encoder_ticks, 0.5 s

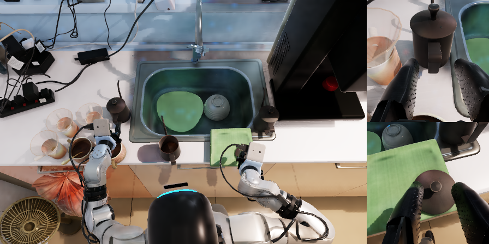R joints 15 -69 3 -54 99 12 -74, 230 -239 98, 72 -30 -62, -39 -92 -1, 32. L joints -30 42 4 -4 -43 57 5, 408 224 101, 89 -9 -44, -9 -100 0, 37. Camera 11 -5 862, 44 -4 -90, -14 -99 -3
2221,1263,2084,1435,3180,2183,1209,32,1710,2521,2093,1999,1555,2692,2105,37

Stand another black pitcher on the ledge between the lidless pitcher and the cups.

2221,1263,2084,1435,3180,2183,1209,32,1651,2488,2026,2158,1630,2581,2053,38
